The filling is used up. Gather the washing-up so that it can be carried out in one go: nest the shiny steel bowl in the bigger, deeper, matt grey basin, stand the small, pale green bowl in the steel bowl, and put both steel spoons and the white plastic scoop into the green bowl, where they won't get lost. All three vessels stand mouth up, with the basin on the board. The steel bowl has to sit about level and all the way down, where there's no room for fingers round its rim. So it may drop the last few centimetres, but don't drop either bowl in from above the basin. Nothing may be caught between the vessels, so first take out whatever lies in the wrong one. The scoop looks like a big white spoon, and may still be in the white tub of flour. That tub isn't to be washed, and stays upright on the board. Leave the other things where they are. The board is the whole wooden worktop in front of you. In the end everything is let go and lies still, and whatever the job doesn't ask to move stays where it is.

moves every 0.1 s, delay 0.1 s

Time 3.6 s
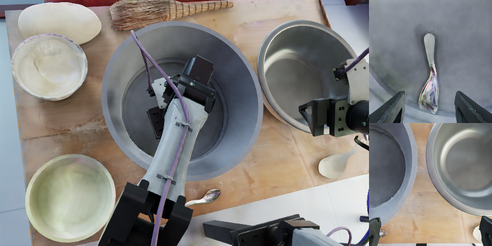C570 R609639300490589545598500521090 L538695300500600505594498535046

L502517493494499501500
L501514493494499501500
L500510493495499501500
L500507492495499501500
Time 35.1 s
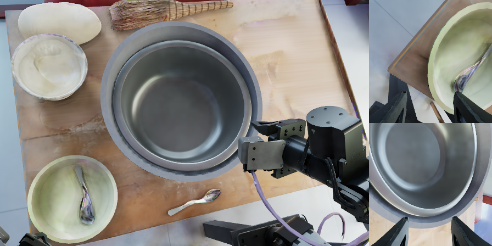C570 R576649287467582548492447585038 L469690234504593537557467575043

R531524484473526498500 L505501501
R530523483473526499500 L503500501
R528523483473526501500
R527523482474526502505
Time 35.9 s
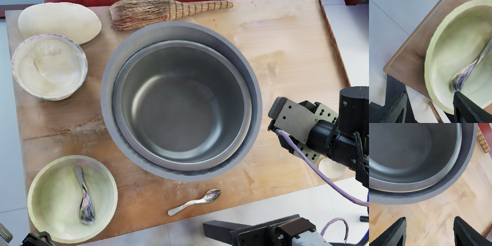C570 R590645293479585549542462582042 L470690234504592539557466575043

R519521481476525508500
R518521482477525509500
R518521482477525509500
R517521482478525510505
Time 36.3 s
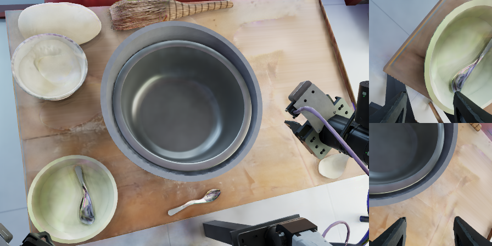C570 R596643296483584551565471570042 L470690234504592539557466575043

R516521483479526511505
R516522483479526512500
R515522484480525512500
R509523483480518509500
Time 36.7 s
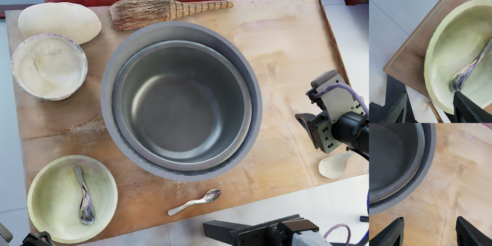C570 R602641298486583553583480552047 L470690234504592539557466575043

R506524482481515508500
R505524483482514508500
R507524483482515508500
R506524483483512507500
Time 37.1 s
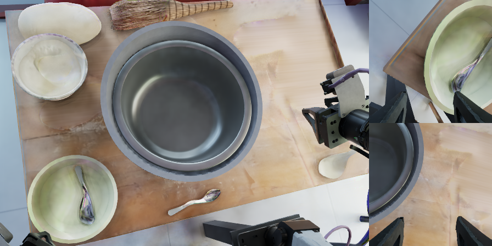C570 R606639299489583555592488538047 L470690234504592539557466575043

R505523484483512507500
R505523485484512507500
R505522486484512507500
R503524485484510506500
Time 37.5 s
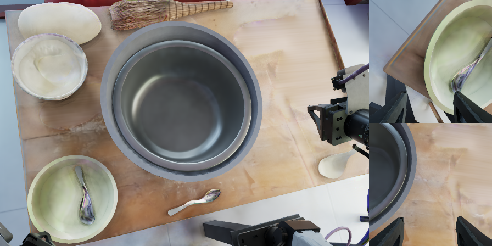C570 R608639299491582556596493527047 L470690234504592539557466575043

R501524485484506505500
R499526484484504503500
R499526484484502503500
R499526484484501502500
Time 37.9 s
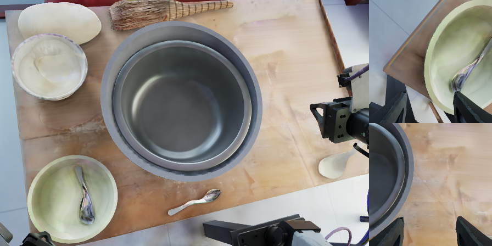C570 R609638300491582557598495522047 L470690234504592539557466575043

R499526483484501502500
R498525483485501502500
R498521482487501502500
R499517483489500501500
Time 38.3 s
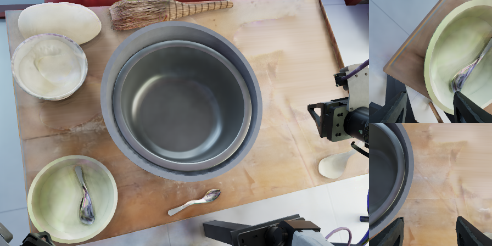C570 R609641299491585553598498521047 L470690234504592539557466575043

R499513486491500501500
R499508491494500500500
R500505495497500500500
R500502498
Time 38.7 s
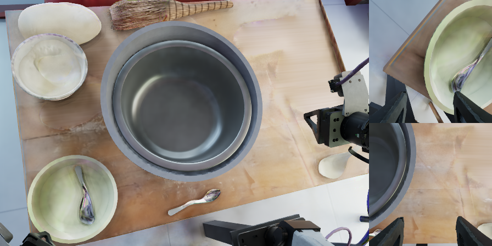C570 R609644296490588546598500520047 L470690234504592539557466575043

hold
hold
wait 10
L500509503
L500517506
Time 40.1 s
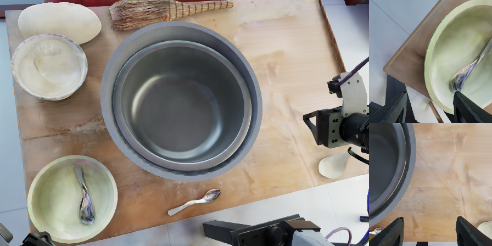C570 R609645296490589545598501520047 L471691234505592539557466575043

L499524509
L494523510
L490519511501498503500
L488515510501498504500
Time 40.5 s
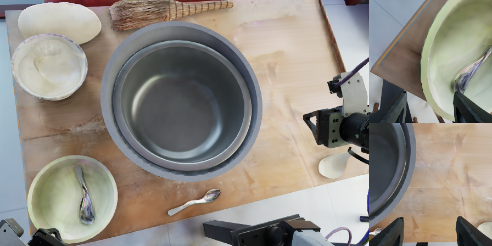C570 R609644296490589545598501520047 L474698235508592537557465574043

L489509509502498504500
L490508507502498504500
L491507507502498504500
L492508506501499503500
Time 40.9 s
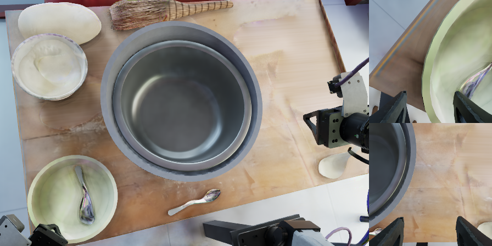C570 R609644296490589545598501520047 L473702237507592537557465574043

L493508506
L492508506
L493507506
L493505505
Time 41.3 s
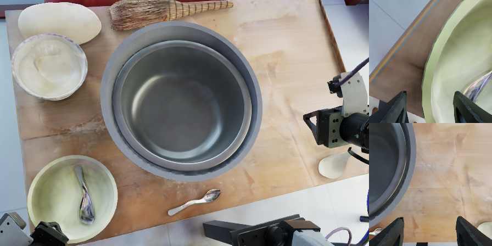C570 R609644296490589545598501520047 L473704238507593537557466574043

L493502504
L494501503
L495500502
L495501502
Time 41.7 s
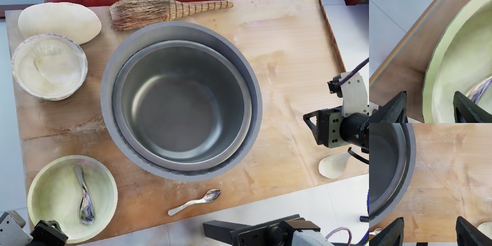C570 R609644296490589545598501520047 L472705239506592538557466575043

L495500502
L496500501
L497500501
hold
